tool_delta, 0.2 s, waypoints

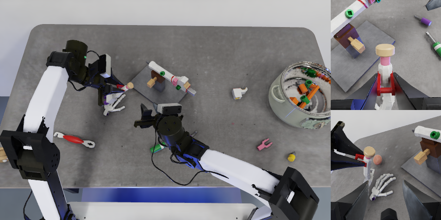R -40 722 357, -48 33 82, 84 46 30, 41. L -138 736 432, 69 71 11, 7 9 -99, 19. Camera 928, 2 90 43, 100 -2 0

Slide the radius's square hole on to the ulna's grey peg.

R475470530503502511501 L501500499500500500481
